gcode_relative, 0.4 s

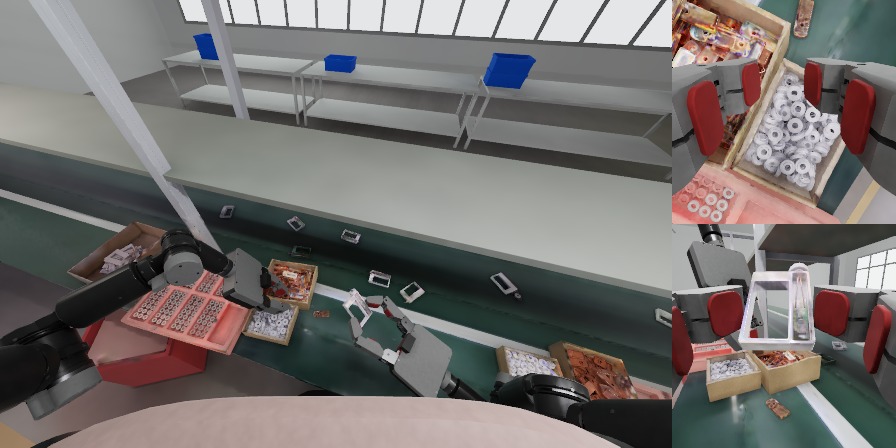R 349 -68 236, 60 78 16, 79 -61 -2, 32. L 428 177 116, 10 -39 -91, -97 -23 -1, 44. Base. Camera 80 2 881, 68 -1 -73, 0 -100 1

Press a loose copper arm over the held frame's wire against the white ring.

T1 G91 G1 X0.0 Y0.0 Z0.0 A0.0 B0.0 C0.0 S23.7
T2 G91 G1 X0.0 Y0.0 Z0.0 A0.0 B0.0 C0.0 S43.2
M100 (base) -5.6 -17.0 -2.3
